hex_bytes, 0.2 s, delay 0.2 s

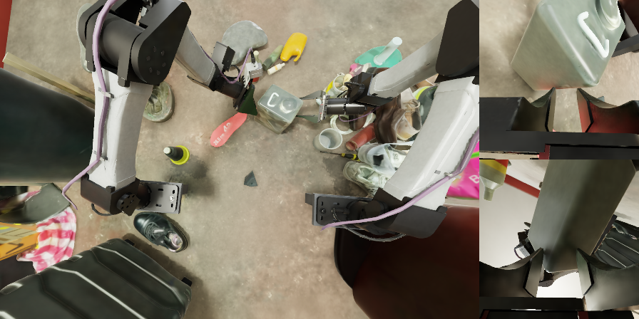R 200 585 259, -87 46 20, 1 41 -91, 53. L 35 598 262, 87 45 -20, 8 -53 -84, 34. Camera 741, -4 99 11, 100 4 0

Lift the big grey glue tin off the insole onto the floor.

7C47D871683F7E28580107B18017B18267DE7D5008
